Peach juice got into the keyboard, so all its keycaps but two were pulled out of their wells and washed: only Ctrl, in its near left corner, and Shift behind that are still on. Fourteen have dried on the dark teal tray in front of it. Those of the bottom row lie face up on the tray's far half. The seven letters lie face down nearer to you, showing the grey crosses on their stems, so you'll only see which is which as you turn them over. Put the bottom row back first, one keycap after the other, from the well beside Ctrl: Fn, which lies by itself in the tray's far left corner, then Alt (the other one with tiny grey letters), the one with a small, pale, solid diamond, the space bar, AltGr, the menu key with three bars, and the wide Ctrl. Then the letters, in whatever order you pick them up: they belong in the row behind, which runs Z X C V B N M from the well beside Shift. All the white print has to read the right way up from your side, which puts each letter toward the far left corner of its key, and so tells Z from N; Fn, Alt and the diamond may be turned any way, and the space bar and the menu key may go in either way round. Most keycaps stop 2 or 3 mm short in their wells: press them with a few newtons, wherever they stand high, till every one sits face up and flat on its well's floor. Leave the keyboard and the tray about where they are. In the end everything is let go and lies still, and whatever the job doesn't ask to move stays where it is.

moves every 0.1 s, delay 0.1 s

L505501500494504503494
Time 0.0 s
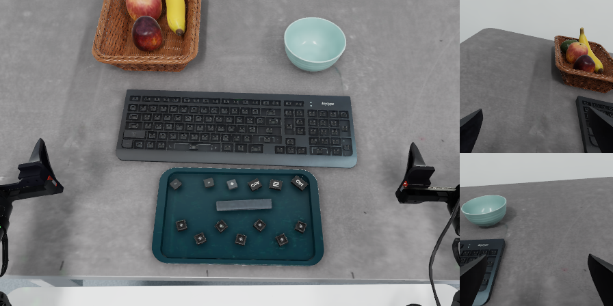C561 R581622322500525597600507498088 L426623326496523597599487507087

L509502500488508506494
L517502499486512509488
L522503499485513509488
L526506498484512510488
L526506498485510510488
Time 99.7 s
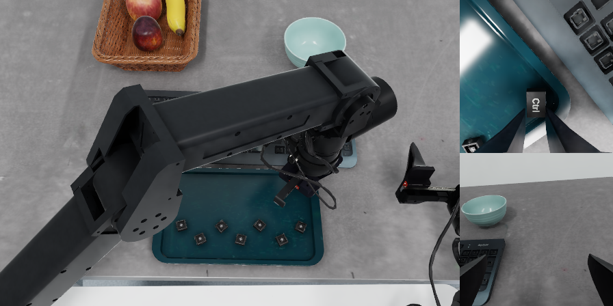C561 R581622322500525597600507498088 L535655320501600499571500570014

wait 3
R498501499497494495494 L499498500501499500500
R497501498494488491494 L499495501
R491500496492484488488 L499494502501498501500
R488493495494482487488 L498492502501497501500
R488494494495482487488 L497491502502496500500
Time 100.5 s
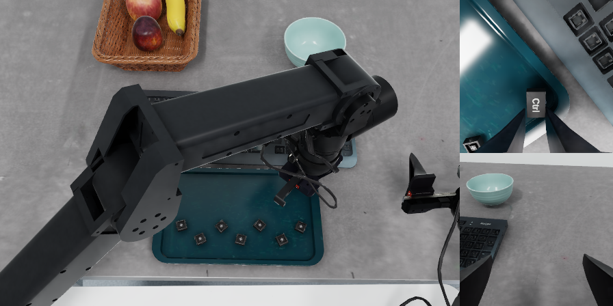C561 R580625321490536593599495513074 L535654320501600499570500571014

R487495493494482487488 L496491503502495500500
R486495493494482487488 L496488506503494500500
R487496493494483487488 L495487508504492500500
R488497493494483487488 L493487509504491500500
R488496493494483487488 L493487509504491499500
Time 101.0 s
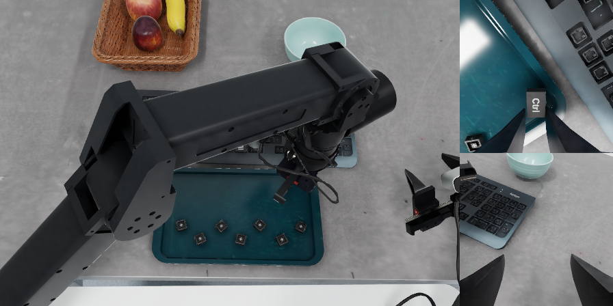C561 R575627318475552582590481539053 L533651322500600503564498577014

R487496493494482487488 L492489510504491499500
R488497493494482487488 L492490511504492499500
R488497493494483488488 L491491512504492500500
R488497494494483488488 L490491513504491500500
R490497494494484487488 L490492513504491500500
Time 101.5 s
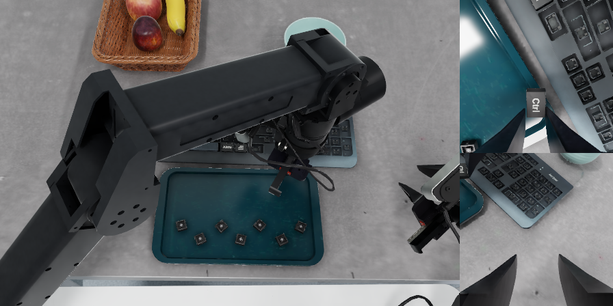C561 R568628315466567566571472565031 L528648327498600507554495584014

R491498494494484487493 L490491513504491499500
R491498494494485487500 L490493513504492499500
R490498495494485488500 L490495513505492499500
R491498495493485488500 L490496513505491499500
R491498495493485488500 L491496513504491499500
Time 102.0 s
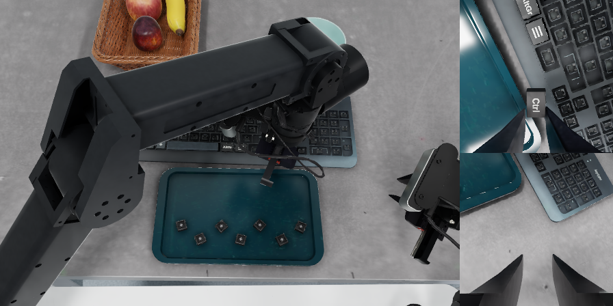C561 R563630311466582547545470584024 L522648333497599512543490590014

R490498494493484488500 L491497513504491499500
R490498494493484488500 L491497513504492500500
R490499495493485488500 L493499511505492500500
R490499495494485488500 L494500509505492499500
R490499495493485489500 L495501508504491499500
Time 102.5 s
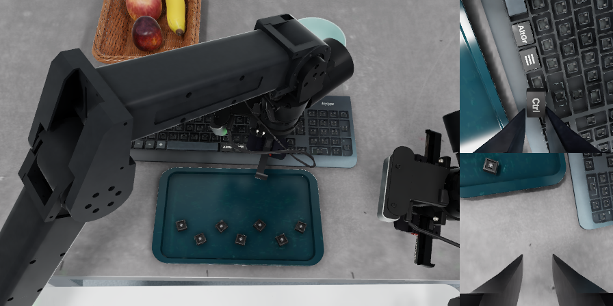C561 R557633308475593527516476596024 L518649338494598516532486594014

R490499495493485489500 L495500509504491499500
R490498495493486489500 L496500508504492499500
R492498495494488490500 L497500505504493499500
R493497497496490493500 L499498503504494499500
R494497497495490493500 L500497502503494499500
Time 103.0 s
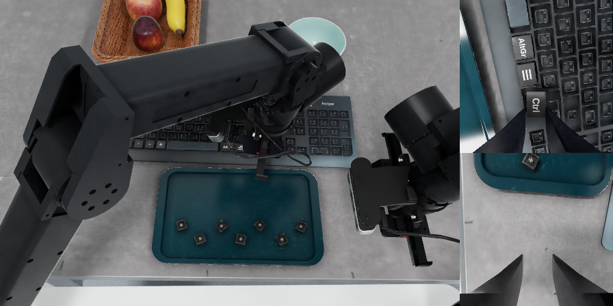C561 R553634305487598512491486599024 L516651341493598520522482596014

R493497498495490493500 L501498502503494499500
R494498498495490493500 L501498501503494500500
R495497498494488491500 L501500501504493500500
R496497498493486490500 L500501500504493500500
R498496499495491493500 L500501500502495500500
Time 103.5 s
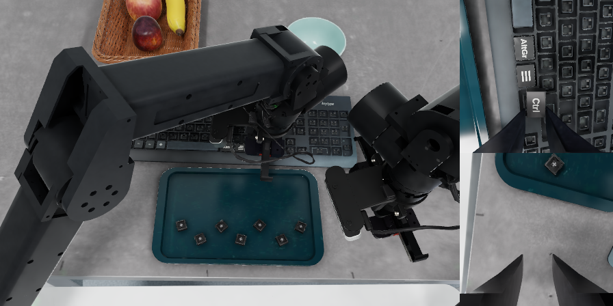C561 R550636304499600502472498596024 L516652342491597524513478597014

R499496500497496497500
R499495500 L501498500
R499495500 L501497500
R498495501 L500497500
R498495501
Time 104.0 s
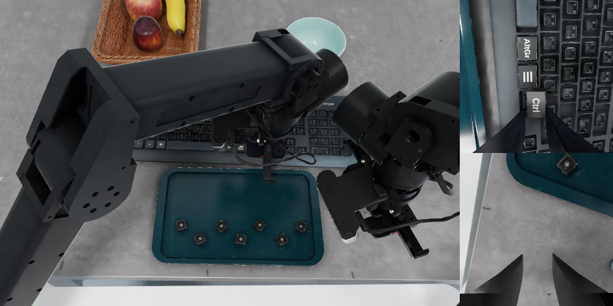C561 R550635304502600500469500595024 L516652342490597524511477597014

R499497500
hold
hold
hold
hold
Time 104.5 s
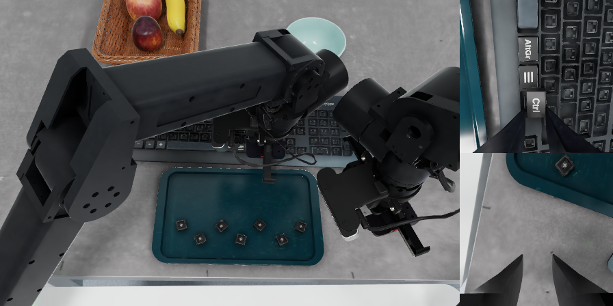C561 R550634304502600500469501595024 L515652342490597524510477597014

hold
L501502499
L502505498
L502505499
L501505498
L500506498
L500505497
L501504497
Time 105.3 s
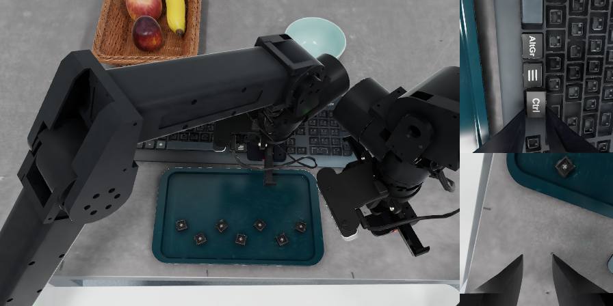C561 R550634304502600500469501595024 L516653341490597524510477597014

L503503498
L505502499
L504502499
L501504498
L499504499
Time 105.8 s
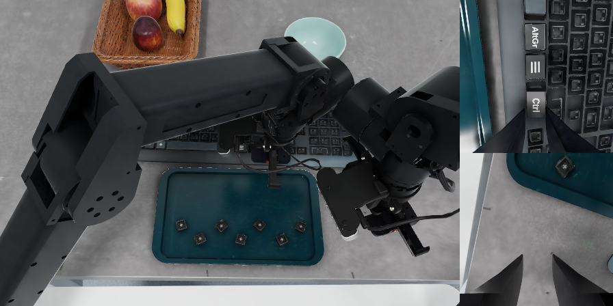C561 R550634304502600500469501595024 L518653340491596525510476597014

L499503500
L499503500
L499503500
L500503500
L500502500
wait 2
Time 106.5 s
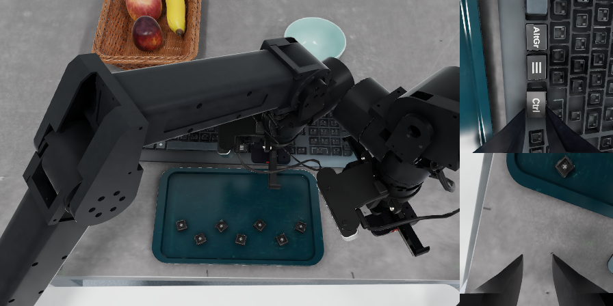C561 R550634304502600500469501595024 L518653340490596524511477597014

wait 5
L499499500
L498498501
L497496502
L496495503
L494495504
L493494506
L493494506
L496494503
L499494501
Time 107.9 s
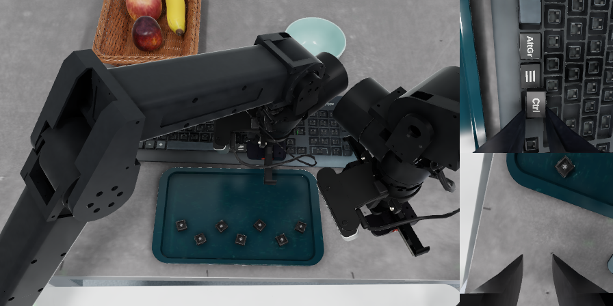C561 R550634304502600500469501595024 L516653342490597523510478597014

L499494501
L499494501
L499494501
L499494501
L500496501
L500497501
hold
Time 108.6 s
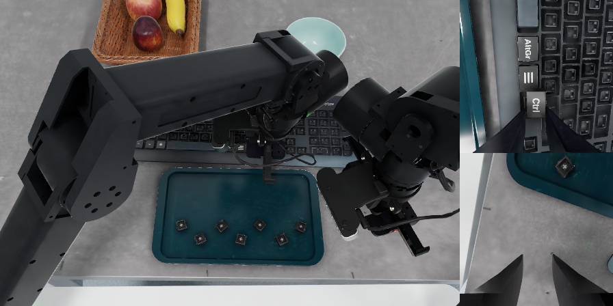C561 R550634304502600500469501595024 L516652342490597524511477597014

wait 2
L501502499
L501504498
L501505498
L501505497
L502504497
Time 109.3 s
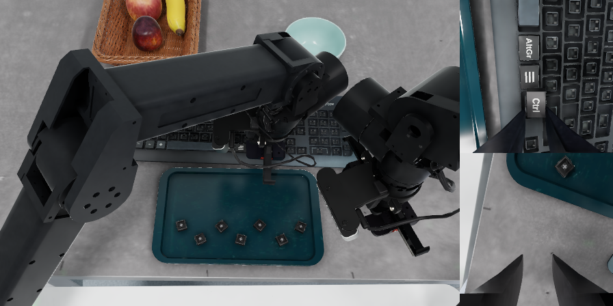C561 R550634304502600500469501595024 L516653341490597524511477597014

L502503496
L504503496
L505502497
L504502499
L501503499
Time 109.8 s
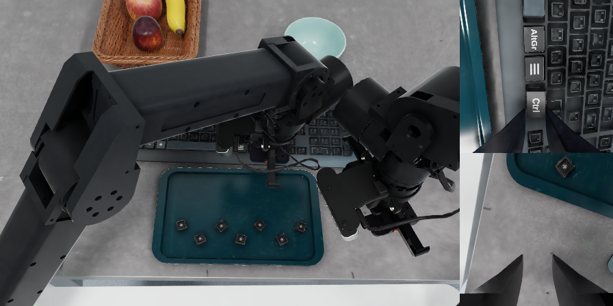C561 R550634304502600500469501595024 L518653340491596525511476597014

L499504499
L499503499
L500503499
L500503499
hold
hold
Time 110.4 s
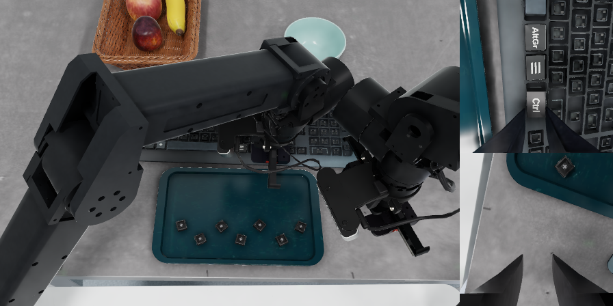C561 R550634304502600500469501595024 L518653340490596525510477597014

hold
L498501500
L497501500
L497502499
L498503499
L499503499
L500502499
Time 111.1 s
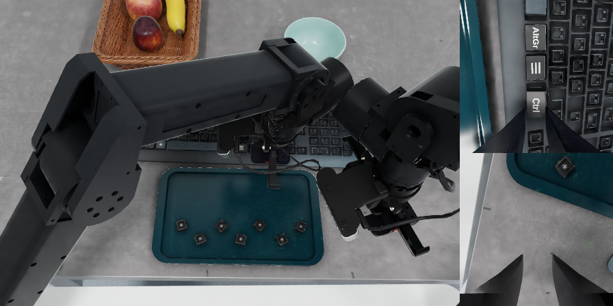C561 R550634304502600500469501595024 L518653340491596525510476597014

L500502499
L500502499
L499502499
L499502500
L499502500
L499502499
L500502499
L500502499
L500502499
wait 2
L499500500
L498498500
L497496501
L496495502
L495495503
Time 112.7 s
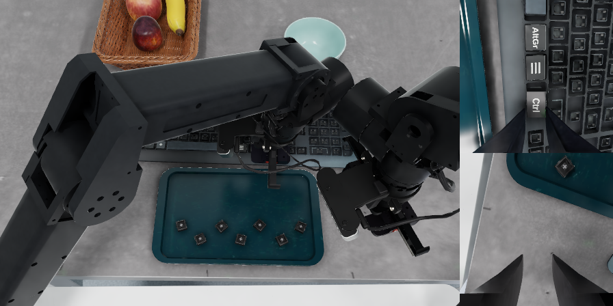C561 R550634304502600500469501595024 L518653340491597524511477597014

L493494505
L494494505
L495494504
L499494503
L499494502
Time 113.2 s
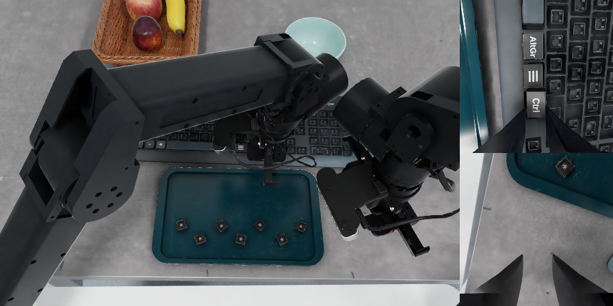C561 R550634304502600500469501595024 L516653341490597523510478597014

L499493502
L499493502
L499494502
L500496501
L501497501
L501498501
hold
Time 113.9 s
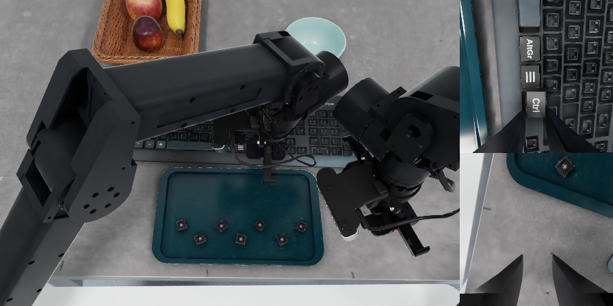C561 R550634304502600500469501595024 L516652341490597524511477597014

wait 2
L500502500
L500504501
L500505500
L500506498
L501505497
L501503497
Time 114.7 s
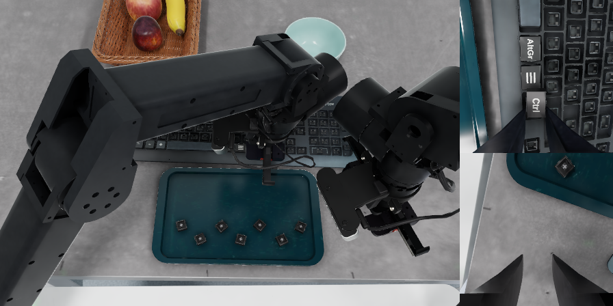C561 R550634304502600500469501595024 L516653341490597524511477597014

L504502497
L507502497
L506502497
L502504497
L499504498
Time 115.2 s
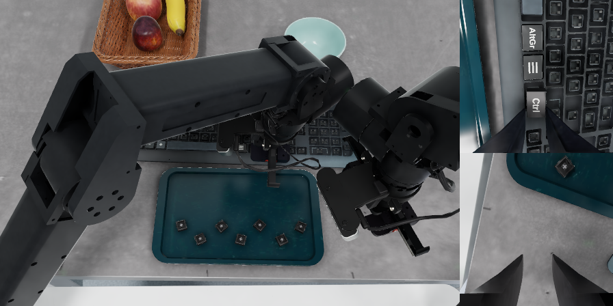C561 R550634304502600500469501595024 L518653340491596525511476597014

L499504499
L500504499
L500503499
L500503499
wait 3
L500501499500500500514
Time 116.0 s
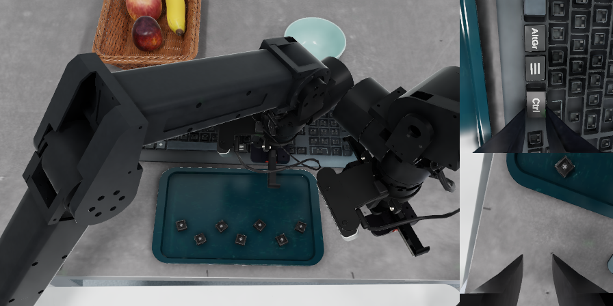C561 R550634304502600500469501595024 L517653340490596525510476597014

L500501500500500500506
hold
hold
hold
hold
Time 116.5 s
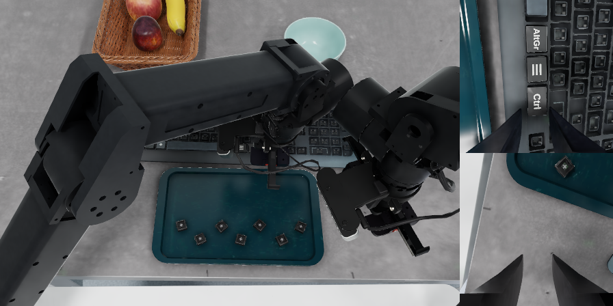C561 R550634304502600500469501595024 L517654340490596524510477597021

hold
L498498500494500497500
L495496501489501493500
L493494501485501492500
L492493501485502491500
L496495498490502494500
L499497498496502498500
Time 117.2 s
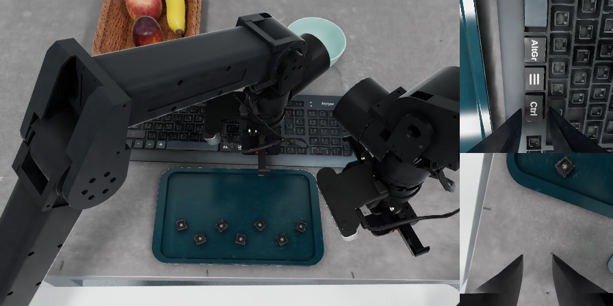C561 R550634304502600500469501595024 L515653340501600506508494599021

L501498498
L501498499
hold
hold
hold
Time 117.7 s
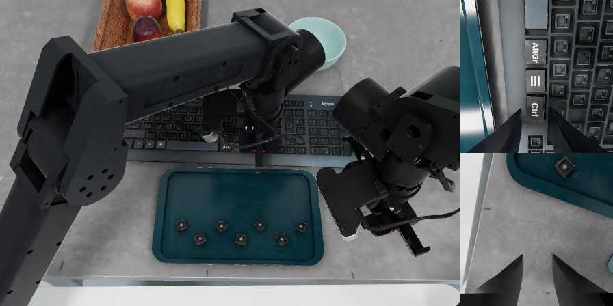C561 R550634304502600500469501595024 L515653340501600505510495599021

L500500500500500500494
L500501500500500500494
L500503501500500500490
L500506501500500500492
L500507501
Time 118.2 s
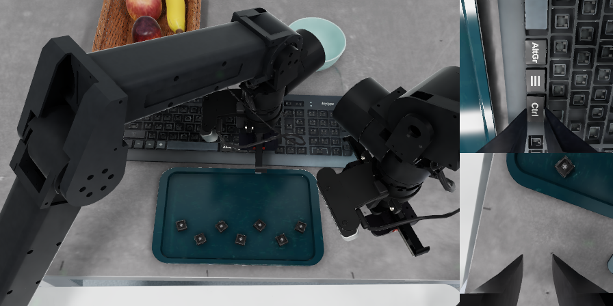C561 R550634304502600500469501595024 L515653340502600506510494599007

L500509500
L500507500
L499505500
L499505500
L499505499
L499504499
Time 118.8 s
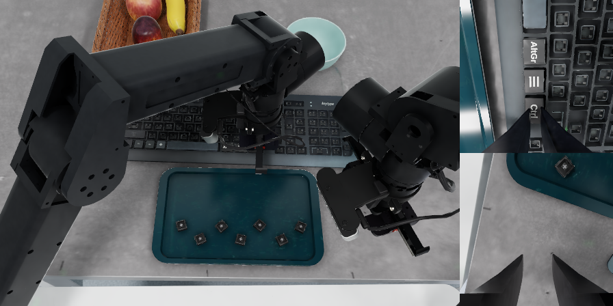C561 R550634304502600500469501595024 L516654340502600506510494599006

L499504499
L499503500
L499503500
L499502499
hold
R496496500 L499497499500502499517
R493492500 L498493498501504498517
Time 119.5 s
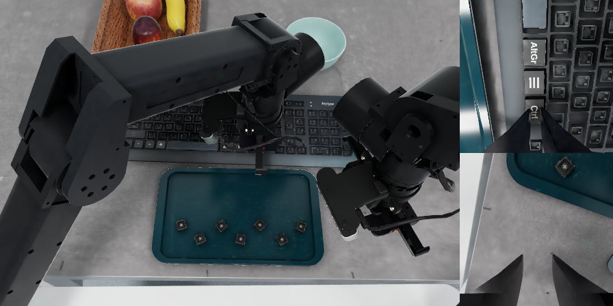C561 R549634304502600500468501595024 L515654340502600506511494599013

R488491501 L494487497505509494509
R484492500 L492479499509514490500
R479494500 L488474498510517489500
R475495500 L489474501512517487500
R470497501 L486476501512518487500
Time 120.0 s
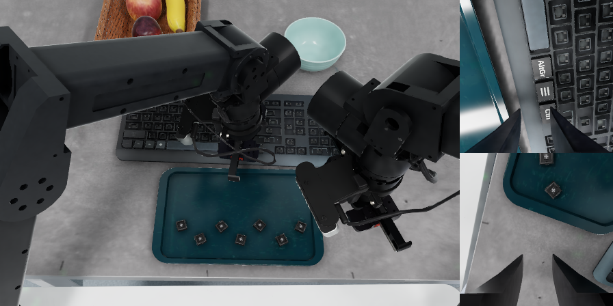C561 R540630304502600500467501594024 L509648336514598513529483594022

R467499501 L486476501513518487500
R466502501 L485477501513518487500
R466503501 L485477500513518487500
R466503502 L484478500513518487500
R465503503 L484478500513519487500
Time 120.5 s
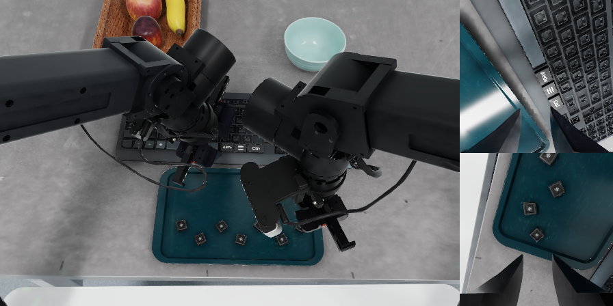C561 R523631304502600500467501594024 L500640333536591520548463580022

R465505503501502501500 L484478500513519488500
R466506502 L483478499514519488500
R466506502 L482478498514519487500
R465507502 L482478499514519487500
R465508502 L482478499514519487500
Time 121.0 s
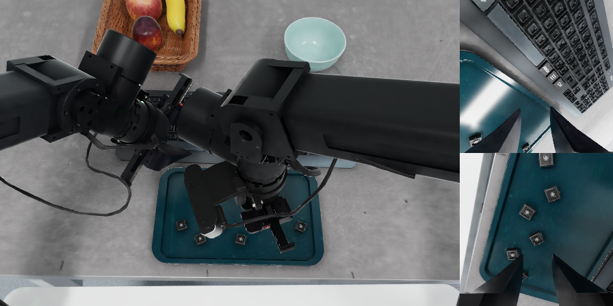C561 R505634305502600500467500595024 L489633330559578520559441556022

R466509502 L482479498514519487500
R467510502 L482479497515519487500
R469510501 L482480495514519488500
R481507501 L490484497511513492500
R485507501 L489486497511513492500
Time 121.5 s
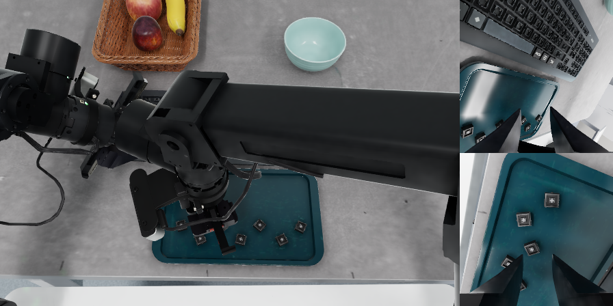C561 R491638305501600500468500595024 L480627327574565514559426532022

R485508501 L487485498511513492500
R485509501 L487485498510512492500
R488508501 L491485498511512492500
R491507501 L492487499510512492500
R492507501 L494488500510511493500
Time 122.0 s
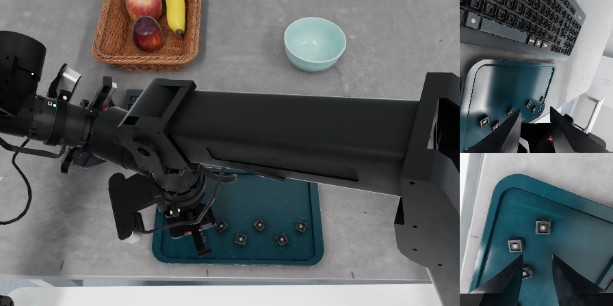C561 R485640305501600500468500595024 L475624324582557508555419518022

R493506501 L495488500509509494500
R496505501 L497489501508506495500
R497506501 L497490501508507494500
R496507501 L497490501509510493500
R495508501 L496489501511511492500
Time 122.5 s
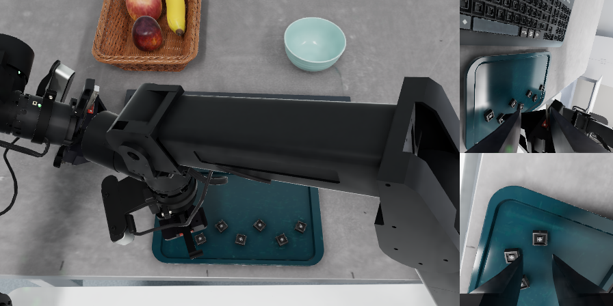C561 R483642305502600500468501595024 L472623323586551501551414506022

R496506501 L498490501509508493500
R498504501 L500491501507504495500
R498502501 L502492502505502497500
R499502501 L502492503504501498500
R499503501 L501492503504500498500
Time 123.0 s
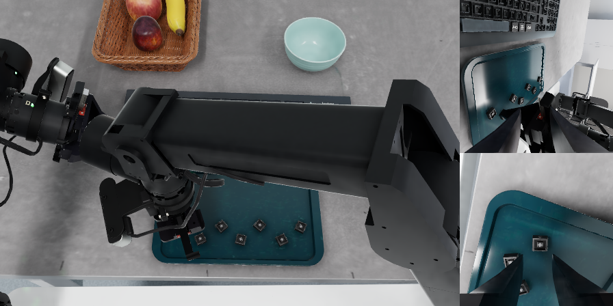C561 R482643305502600500468501595024 L471622322588547497547412498022

R499503501 L501492503504500498500
R500502501 L501494503503500498500
L501497502
L500498501
hold
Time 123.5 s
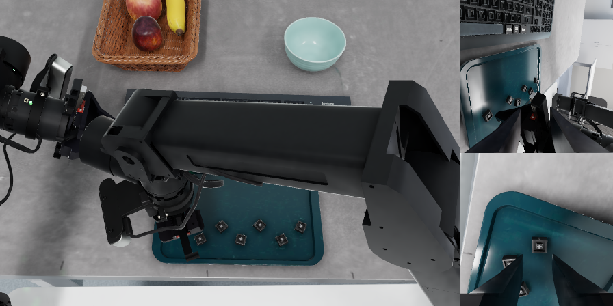C561 R482644305502600500469500595024 L471620323589546499545411495022

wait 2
R500506501501501500500
R500511501
R501514500500502500500
R501512500
R500510500
